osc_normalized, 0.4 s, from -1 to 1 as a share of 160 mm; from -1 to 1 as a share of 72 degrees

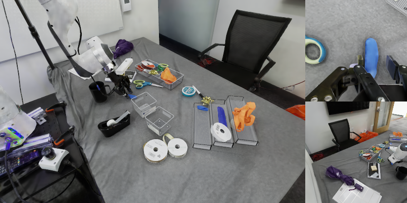R 534 -37 28, 27 -35 -90, -80 -60 0, 42. Camera 266 -730 624, 39 63 -68, 82 -57 -5

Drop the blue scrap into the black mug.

[-0.002, -0.005, -0.010, 0.000, 0.000, 0.000, 0.05]
